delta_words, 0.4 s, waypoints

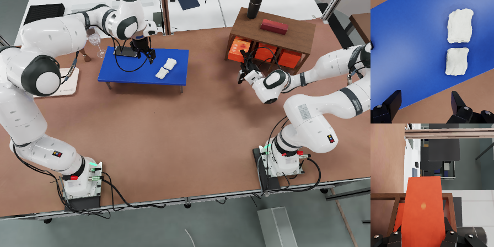R 315 966 918, -34 0 94, -1 -100 0, 50. L -235 881 811, 0 100 0, 86 0 -50, 76. Camera 1136, -2 90 43, 100 2 0

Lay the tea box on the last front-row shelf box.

R right 3 up 3 away 19 tipnear 1 tipleft 2 close 39 L right 0 tipaway 0 close 1
